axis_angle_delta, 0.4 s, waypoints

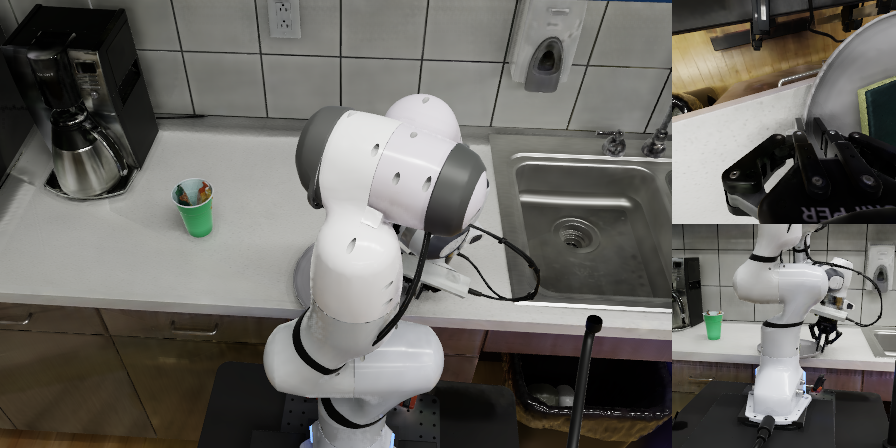R 338 -103 25, 1 20 -98, 19 96 20, 18. Camera -498 -28 1121, 68 7 -73, 10 -100 0

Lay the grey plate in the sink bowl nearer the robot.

position: 0.2 -0.3 -0.1; rotation: -0.71 -0.67 -0.20 1.4; gripper: 0.8
